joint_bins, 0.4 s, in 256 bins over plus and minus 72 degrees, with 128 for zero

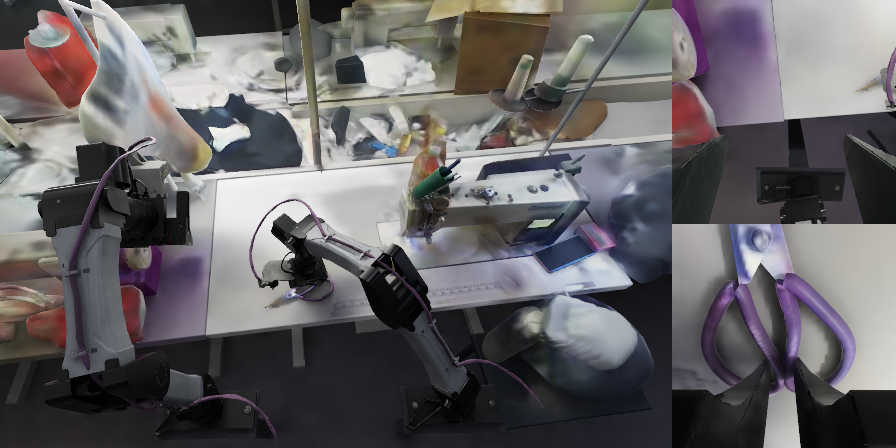R joints 46 135 112 -65 -8 -62, 314 38 15, -9 12 -99, 95 31 -5, 17. L joints 12 86 110 -86 6 9, 280 326 306, 48 0 -88, 2 -100 1, 87. Camera -89 -13 901, 56 -1 -83, -2 -100 -1

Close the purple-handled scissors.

129 128 128 128 128 129 0 128 128 128 128 128 128 255
